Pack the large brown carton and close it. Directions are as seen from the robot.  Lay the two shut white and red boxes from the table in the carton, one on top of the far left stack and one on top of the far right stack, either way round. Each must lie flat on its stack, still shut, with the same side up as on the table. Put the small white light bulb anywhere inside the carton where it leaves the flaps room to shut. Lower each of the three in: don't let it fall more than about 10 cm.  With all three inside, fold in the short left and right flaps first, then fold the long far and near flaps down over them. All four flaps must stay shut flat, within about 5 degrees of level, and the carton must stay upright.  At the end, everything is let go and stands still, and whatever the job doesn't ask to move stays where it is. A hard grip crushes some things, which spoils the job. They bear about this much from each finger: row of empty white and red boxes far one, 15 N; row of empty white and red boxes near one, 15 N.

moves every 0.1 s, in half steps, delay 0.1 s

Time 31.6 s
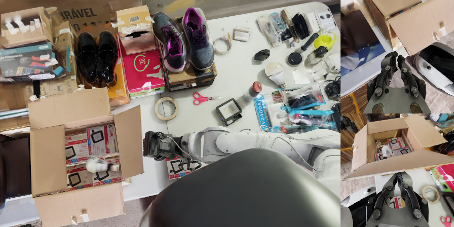C575 R469706279411545508508499600000e603689274 L388734212535550579592498461000e403632152

R420436473500506489500 L531564530508502501500
R411460469499504487500 L550534556506504500500e522552479
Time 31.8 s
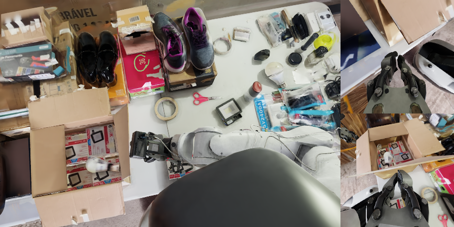C575 R463701277413548509510499599000e595691276 L390740214535549580592499460000e405641147

R407474469498502488500 L557520565e516532483
R408500476500504489500 L553508559
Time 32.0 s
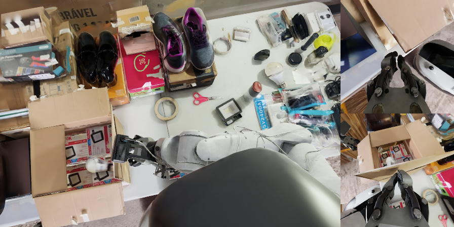C575 R454698274416553510512500599000e581692278 L395744219536548580591500459000e407646146

R409518479500506489500e390500482 L551508550
R424540481498504488500e413502474 L529504530
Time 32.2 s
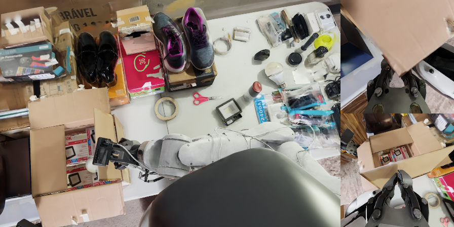C575 R443699272419557513515499599000e567692277 L402745226536548580591500459000e408648145

R435550483498502490500 L510498513
R454554491499502491500
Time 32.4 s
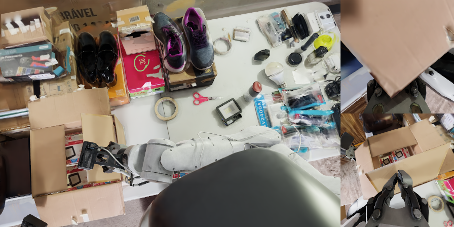C575 R437703270420559513515499599000e561692275 L403745227536547580591500459000e409648145

R466552492500500494500
R480540496
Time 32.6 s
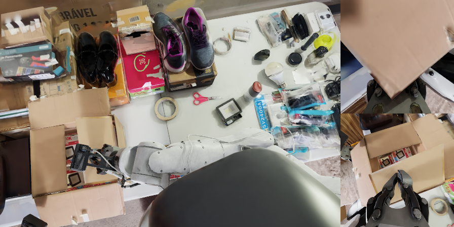C575 R433708269422561513515499599000e557692273 L403745227536547581591500459000e409649145

R490532498
R496516498
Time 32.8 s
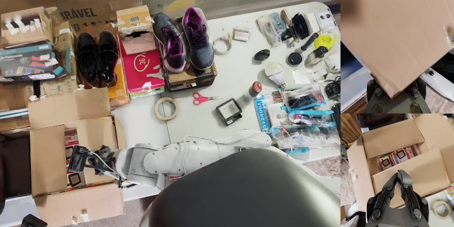C575 R431712269422561513515499599000e556692272 L403745227536547581591500459000e409649145

R501508498
hold
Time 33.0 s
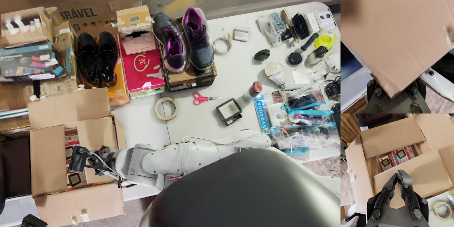C575 R431712269422562513515499599000e556692272 L403745227536547581591500459000e409649145

hold
R520490524499496502500 L501468487
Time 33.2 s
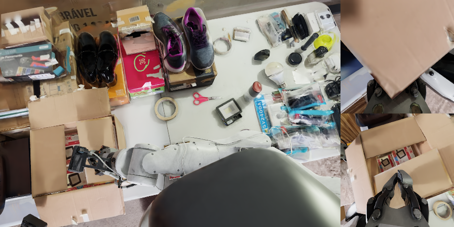C575 R431712269422562513515499599000e556692272 L403745228536547581591500459000e408647145

R540476549500492504500 L505438474503500499500
R561460587501492507500 L510420465499502497500
